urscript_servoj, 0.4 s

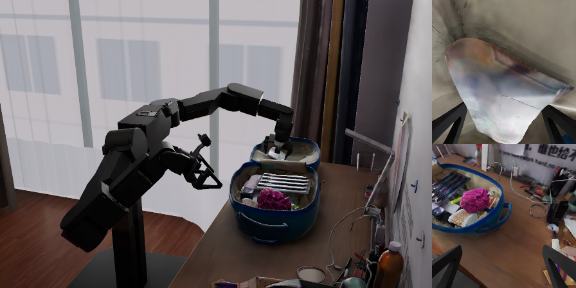R joints -11 69 -25 -122 -88 -1 74, 472 -352 269, 74 40 -54, 48 -88 1, 99. L joints 95 -48 -115 53 74 -85 -68, 565 449 46, -21 18 -96, -98 -6 20, 90. Torso joints 160. Base. Camera 782 -1545 827, -23 91 -34, 97 25 0
servoj([-0.1895, 1.1968, -0.4283, -2.1368, -1.5435, -0.0110, 1.2830]) # right
rq_move(3) # right
servoj([1.6651, -0.8462, -2.0107, 0.9171, 1.2896, -1.4758, -1.1869]) # left
rq_move(27) # left
set_torso([0.160])
set_base([0.000, 0.000, 0.0000])

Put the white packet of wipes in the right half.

servoj([1.6626, -0.8233, -2.0605, 0.8758, 1.3226, -1.5020, -1.1822]) # left
set_base([0.000, 0.000, -0.0009])
